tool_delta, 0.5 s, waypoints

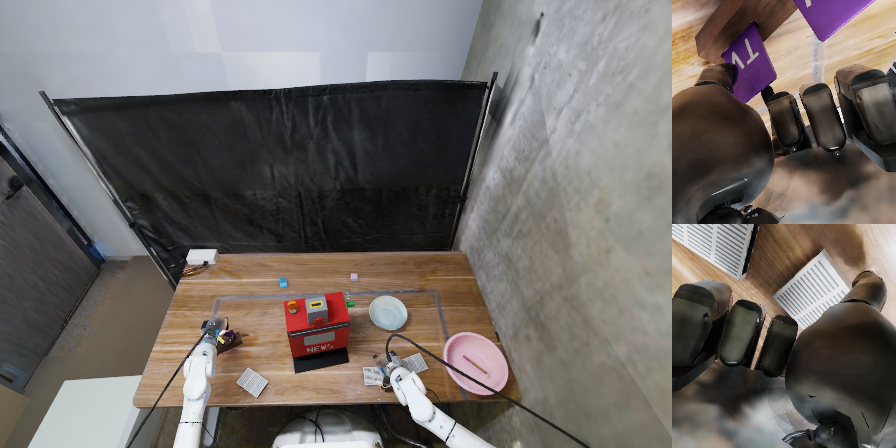R 194 1311 478, 0 100 -4, 6 -4 -100, 85, tips -8 -110 247, -8 -211 247, 13 -140 144, 30 -147 140, 45 -146 122. L -432 1255 620, 3 97 23, -50 -18 85, 29, tips -40 139 238, -40 178 238, -17 145 148, 0 151 137, 18 158 128. Camera 1340, 0 71 71, 100 -1 0

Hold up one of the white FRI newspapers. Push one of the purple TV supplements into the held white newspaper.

R500499514500500500502t500499500i500501500 L500500500500500500499i500501500
